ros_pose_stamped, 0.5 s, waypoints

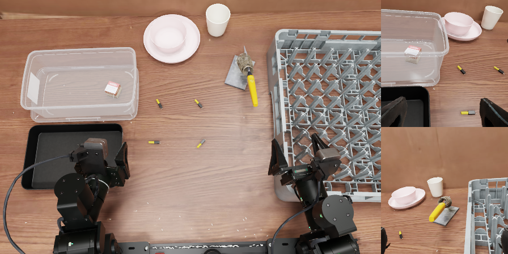R 242 -201 207, 99 16 -4, 15 -98 -14, 93. L 253 229 169, 91 -18 -37, -14 -98 13, 63. Camera 33 42 910, 34 0 -94, -2 -100 0
right_pose: {position: {x: 0.2424, y: -0.2014, z: 0.2068}, orientation: {x: -0.720, y: -0.005, z: -0.686, w: 0.105}}
right_gripper: {position: 0.0933}
left_pose: {position: {x: 0.2529, y: 0.2294, z: 0.1690}, orientation: {x: 0.826, y: -0.021, z: 0.556, w: 0.092}}
left_gripper: {position: 0.0627}

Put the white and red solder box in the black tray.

left_pose: {position: {x: 0.3891, y: 0.2526, z: 0.1788}, orientation: {x: 0.942, y: -0.132, z: 0.304, w: 0.056}}
